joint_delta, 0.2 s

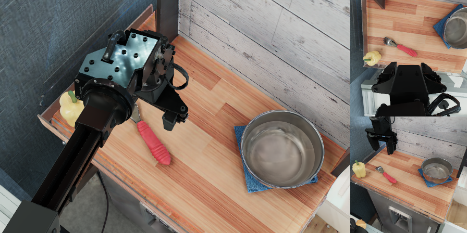R joints 18 -6 23 0 68 11, 259 86 160, 4 1 -100, 13 -99 0, 49. Camera 72 -102 771, 30 24 -92, 62 -78 0

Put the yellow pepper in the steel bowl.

R599532496505481393491
